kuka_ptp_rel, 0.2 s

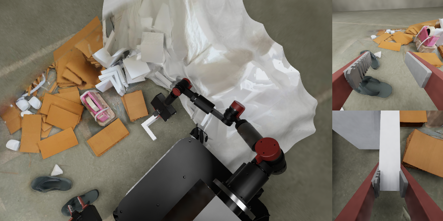R joints 133 -73 -116 -49 60 80 -80, 445 -221 129, 6 51 -86, 99 -13 -1, 20. L joints -53 -88 108 -136 27 38 -18, 399 380 295, 89 -4 -45, -5 -100 -2, 53. Camera 295 -152 1433, 10 -10 -99, -71 -70 0

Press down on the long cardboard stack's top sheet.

R: PTP_REL {A1 -1.25, A2 -1.24, A3 1.30, A4 -8.79, A5 -4.76, A6 0.14, A7 14.23}
R: GRIP(8.4)
L: PTP_REL {A1 -6.27, A2 2.21, A3 2.78, A4 6.18, A5 -3.17, A6 3.33, A7 0.73}
L: GRIP(35.3)
